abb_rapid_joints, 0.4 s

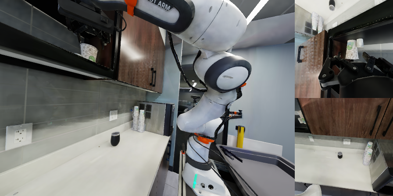R joints -66 -37 83 -71 -21 100 62, 528 312 739, 70 -57 -42, 63 78 -1, 88. Camera 106 576 505, 38 -92 -1, -92 -38 8
MoveAbsJ [-66.3,-36.9,83.2,-70.8,-20.7,99.6,62.4], vmax, fine, tool0;
g_MoveTo 88.0;

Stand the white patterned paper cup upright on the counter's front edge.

MoveAbsJ [-77.2,-36.1,88.8,-69.3,-19.8,105.9,61.4], vmax, fine, tool0;
